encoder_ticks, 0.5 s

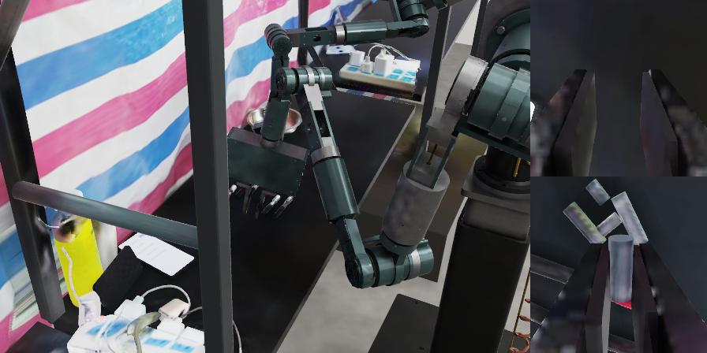R joints -32 99 37 -41 38 87 19, 541 -56 34, 4 1 -100, 35 -94 1, 8. L joints -102 -95 131 -117 7 122 38, 429 261 107, 20 5 -98, -94 -26 -21, 17. Camera -53 1131 816, 39 -75 -54, -88 -47 1
1685,3178,2471,1582,2475,3038,2267,8,892,964,3535,717,2131,3437,2480,17

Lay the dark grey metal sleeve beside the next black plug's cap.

1669,3217,2413,1544,2478,3019,1958,3,892,964,3535,717,2131,3437,2480,17
